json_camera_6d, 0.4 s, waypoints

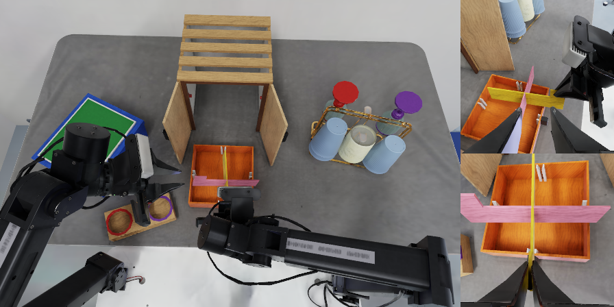R -1 128 705, -17 -24 96, 98 2 18, 3. L -107 50 576, 76 5 64, 26 89 -37, 25. Camera 855, 1 -40 -92
{"right": {"position": [-0.001, 0.128, 0.705], "rotation": [0.064, -0.971, -0.232, 0.983, 0.022, 0.182], "gripper": 0.003}, "left": {"position": [-0.107, 0.050, 0.576], "rotation": [0.593, -0.446, -0.671, 0.256, 0.894, -0.369], "gripper": 0.025}}

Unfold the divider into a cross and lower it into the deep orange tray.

{"right": {"position": [-0.022, 0.104, 0.747], "rotation": [0.042, -0.963, -0.266, 0.999, 0.034, 0.035], "gripper": 0.000}, "left": {"position": [-0.118, 0.074, 0.529], "rotation": [0.599, -0.455, -0.659, 0.275, 0.890, -0.365], "gripper": 0.026}}
